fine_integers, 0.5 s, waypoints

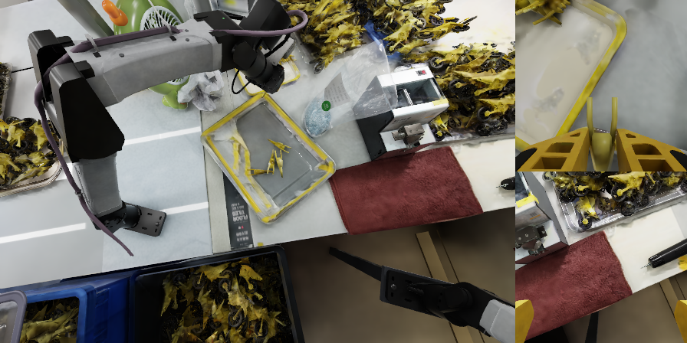R 280 -443 303, 47 -1 -88, 0 -100 1, 94. L 462 83 88, 47 -20 -86, -42 -91 -2, 17. Camera 78 2 540, 24 13 -96, 23 -97 -7
28003,-44302,30294,30400,28,7551,9377,46222,8336,8843,28667,-6462,8019,1654

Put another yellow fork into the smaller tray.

28021,-44292,30320,30395,41,7572,9400,54368,11887,8076,27801,-6966,9632,0
